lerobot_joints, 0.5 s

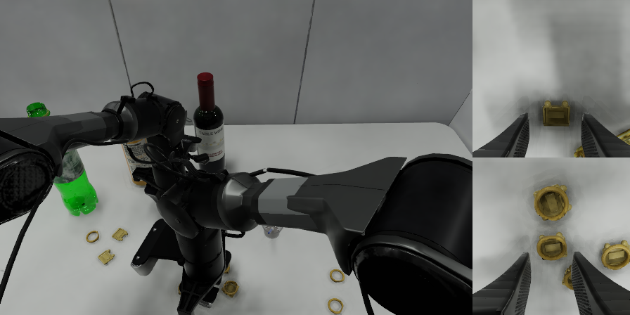R joints 55 126 -84 -2 57 -19, 243 18 30, -2 -2 -100, 95 -31 -1, 31. L joints -27 136 -107 2 65 -14, 418 96 23, -2 2 -100, -24 -97 -1, 41. Camera -8 -31 561, 72 1 -69, 1 -100 0
{"right_j1.pos": 55.0, "right_j2.pos": 126.0, "right_j3.pos": -84.0, "right_j4.pos": -1.8, "right_j5.pos": 56.6, "right_j6.pos": -18.5, "right_grip.pos": 31, "left_j1.pos": -27.4, "left_j2.pos": 136.2, "left_j3.pos": -107.1, "left_j4.pos": 1.8, "left_j5.pos": 65.0, "left_j6.pos": -14.2, "left_grip.pos": 40}

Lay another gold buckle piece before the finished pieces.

{"right_j1.pos": 43.9, "right_j2.pos": 117.6, "right_j3.pos": -81.0, "right_j4.pos": -1.4, "right_j5.pos": 61.2, "right_j6.pos": 11.3, "right_grip.pos": 30, "left_j1.pos": -27.3, "left_j2.pos": 136.8, "left_j3.pos": -105.9, "left_j4.pos": 1.9, "left_j5.pos": 62.9, "left_j6.pos": -14.4, "left_grip.pos": 41}
